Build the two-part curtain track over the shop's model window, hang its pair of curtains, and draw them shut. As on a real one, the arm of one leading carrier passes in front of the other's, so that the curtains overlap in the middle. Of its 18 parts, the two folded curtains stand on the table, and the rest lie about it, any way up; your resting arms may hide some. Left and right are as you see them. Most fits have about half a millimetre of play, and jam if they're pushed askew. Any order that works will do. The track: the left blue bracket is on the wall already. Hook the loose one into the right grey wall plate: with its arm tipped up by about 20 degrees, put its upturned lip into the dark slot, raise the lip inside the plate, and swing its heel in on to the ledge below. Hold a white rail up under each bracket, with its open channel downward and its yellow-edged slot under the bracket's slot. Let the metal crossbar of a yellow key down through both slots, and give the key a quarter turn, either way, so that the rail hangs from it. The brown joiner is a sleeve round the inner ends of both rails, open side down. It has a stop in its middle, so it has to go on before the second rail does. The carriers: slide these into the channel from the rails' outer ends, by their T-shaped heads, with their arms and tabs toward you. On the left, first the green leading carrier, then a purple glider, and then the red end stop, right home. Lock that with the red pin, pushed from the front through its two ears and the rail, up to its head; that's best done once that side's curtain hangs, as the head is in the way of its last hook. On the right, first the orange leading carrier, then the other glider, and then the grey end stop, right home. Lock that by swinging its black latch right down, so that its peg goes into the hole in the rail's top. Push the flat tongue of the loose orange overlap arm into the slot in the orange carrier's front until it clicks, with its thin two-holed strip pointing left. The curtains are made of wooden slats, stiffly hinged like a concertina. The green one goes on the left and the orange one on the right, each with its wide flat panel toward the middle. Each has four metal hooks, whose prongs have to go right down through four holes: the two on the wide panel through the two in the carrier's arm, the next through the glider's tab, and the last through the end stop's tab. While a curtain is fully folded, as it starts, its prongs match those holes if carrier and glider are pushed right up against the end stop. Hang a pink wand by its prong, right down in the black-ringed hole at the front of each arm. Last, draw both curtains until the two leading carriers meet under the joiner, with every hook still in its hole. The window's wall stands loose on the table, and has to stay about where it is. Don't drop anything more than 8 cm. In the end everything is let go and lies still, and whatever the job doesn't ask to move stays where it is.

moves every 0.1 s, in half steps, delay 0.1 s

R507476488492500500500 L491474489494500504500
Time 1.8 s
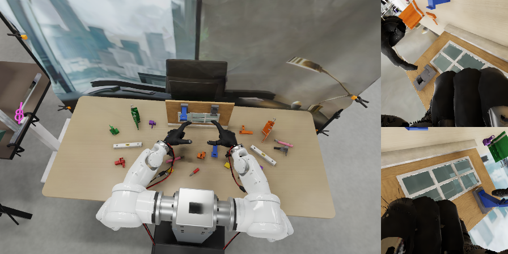C560 R537785400413543522482514403096e596758279 L505783397599517498501508600094e423761291

R514450473486502499500 L480448475491500509500
R533426458478502499500 L481444477494500508500
R545420443470502500500 L487462483496500506500
R568434438472504498500 L493482490
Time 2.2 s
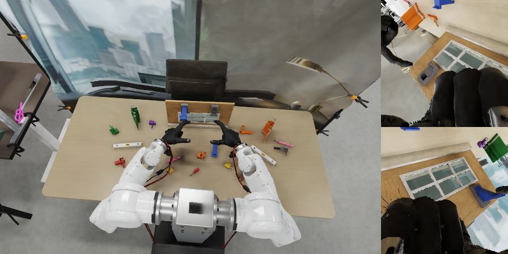C560 R542776394412545516481498402096e601755274 L502775393598522497500513599094e419759289

R580452431476504497500 L498494496
R592472430476504495500
R596478430478502495500
R598484432478502497500
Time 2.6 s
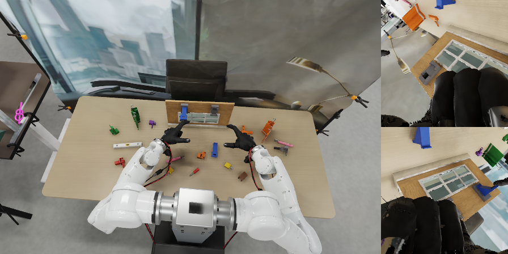C560 R557766380413548509479480404096e612743262 L502773392597522497500514599094e417758288

R598488432478504497500
R600488432478504497500
R600486432480504497500
R593484442482504497500
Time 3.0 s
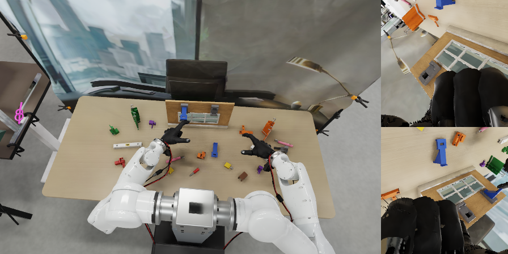C560 R576763366413549502478465409096e615733251 L502774392597523497500514599094e417758288

R583486449482504497500
R558488464488504497500
R541492475492504498500
R519496487
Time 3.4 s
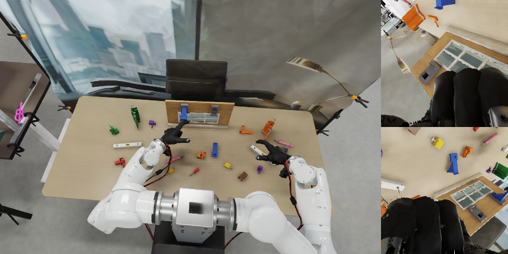C560 R590761357414551498476455414096e615729245 L502774392597523497500514599094e417758288

R508498498
hold
hold
R514518505 L473496492496500504500
R529534510 L449494485492500506500
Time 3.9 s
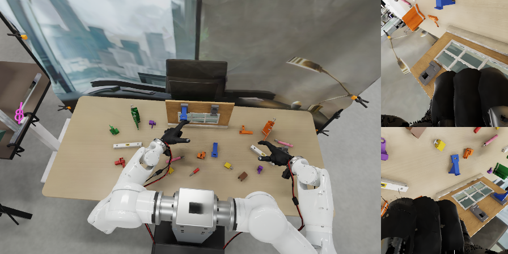C560 R592761356414551498476455414096e615729245 L501774392597523497500515599094e416757287

R529536510 L417490479491500511500
R520526507 L400490472487500513500
R510514503 L390490471487498517500
R502504502 L392490471487498517500
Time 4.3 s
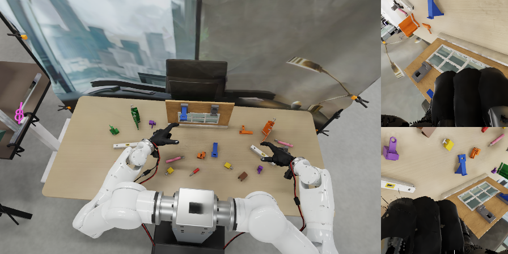C560 R597766357414550498475454415096e616729247 L484772387595529494499523597094e405748282

L394490470487500515500
L392490471487500515500
L392490471487500515500
L392490471487498517500
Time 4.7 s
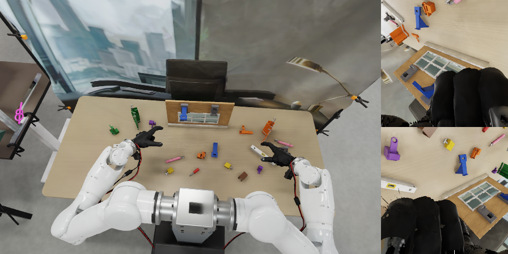C560 R597767357414550498475454415096e616729247 L463770380592538490496533594094e395735275

L390490471487498517500
L390488471487498515500
L398490476489498513500
L411492479491498511500
